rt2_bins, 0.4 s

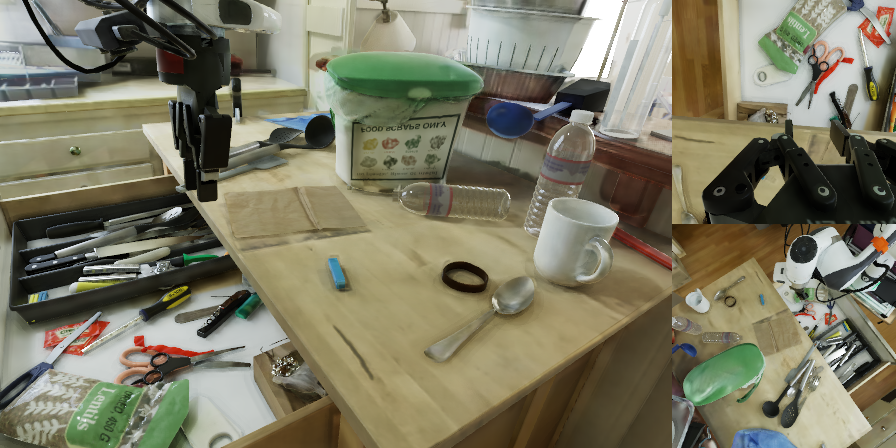R 415 -217 113, -9 -7 -99, 23 97 -9, 42. Camera 177 -631 312, 68 57 -47, 67 -74 6

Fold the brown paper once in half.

0 174 125 117 132 122 109 149
